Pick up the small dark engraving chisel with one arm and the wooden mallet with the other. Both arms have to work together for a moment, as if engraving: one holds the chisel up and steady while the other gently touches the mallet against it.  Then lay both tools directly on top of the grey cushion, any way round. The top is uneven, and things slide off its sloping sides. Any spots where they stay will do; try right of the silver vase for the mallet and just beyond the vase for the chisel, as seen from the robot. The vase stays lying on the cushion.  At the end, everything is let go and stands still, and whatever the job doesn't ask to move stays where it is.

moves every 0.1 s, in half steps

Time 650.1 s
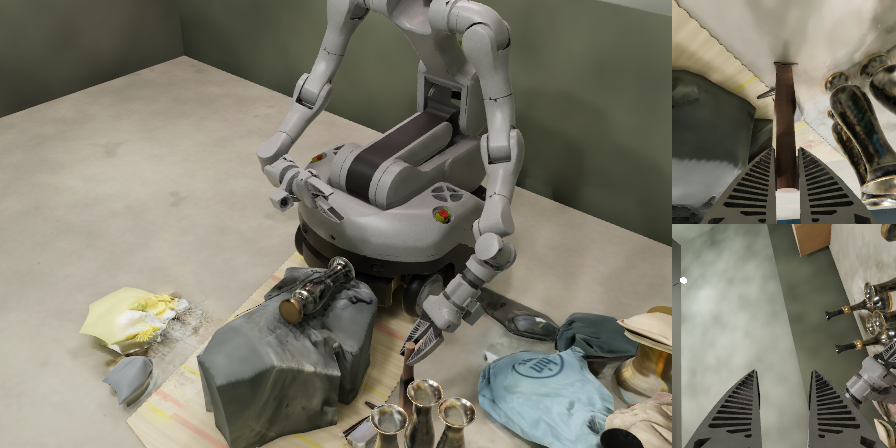C535 R501736608545479413535594495069e494726746 L543816559440576475538500408028e620719654

hold
hold
hold
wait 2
L501498501
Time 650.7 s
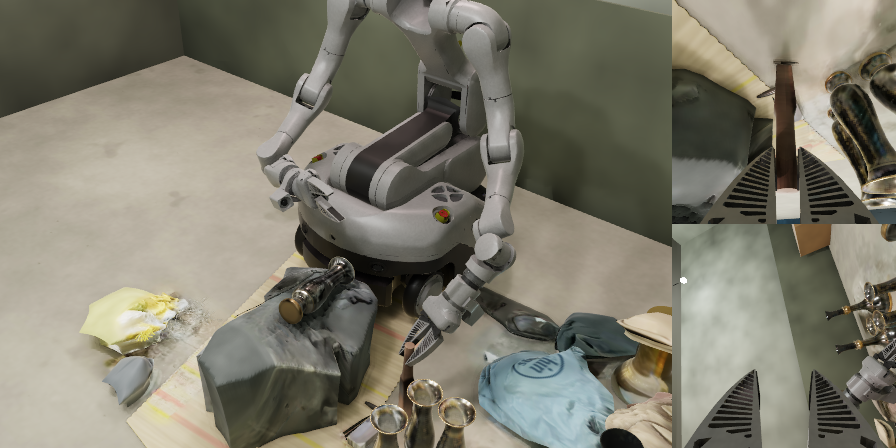C535 R501736608545479413535594495069e494726746 L543816558440576475538500408028e619719654

L503498503
L508498503
L513500505500498500500
L515500505500490500500
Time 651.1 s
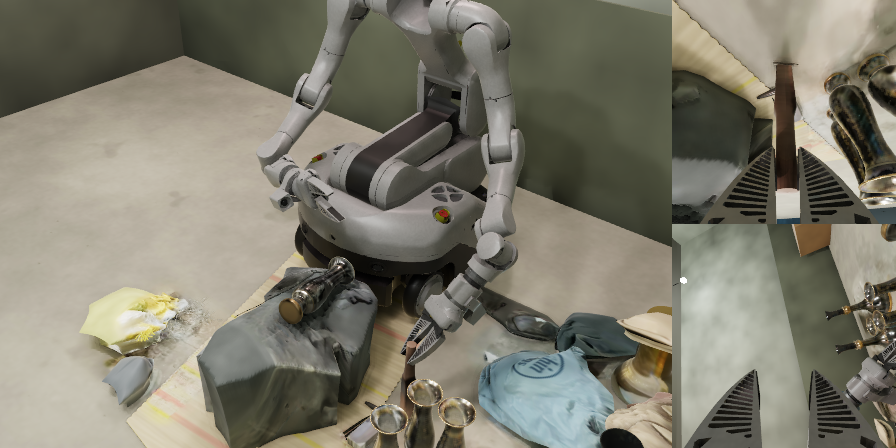C535 R501736608545479413535594495069e494726746 L544816559440576474539500408028e620719656

L517502506500484500500
L518504511500482500500
L518504511501484499500
L514504509501488499500
